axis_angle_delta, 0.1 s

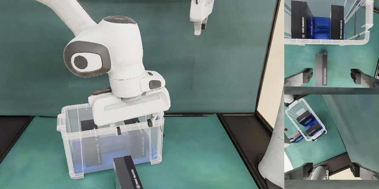R 237 -234 411, 0 -1 -100, 92 -39 1, 78. L -7 -21 196, 3 -10 -99, 25 -96 11, 78. Camera -594 -30 563, 91 -2 -42, -2 -100 0

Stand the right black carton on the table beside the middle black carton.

right position: 0.0 0.0 0.0; rotation: -0.14 0.47 -0.87 0.1
left position: 4.1 1.4 0.2; rotation: -0.95 -0.25 -0.17 1.5; gripper: 7.8
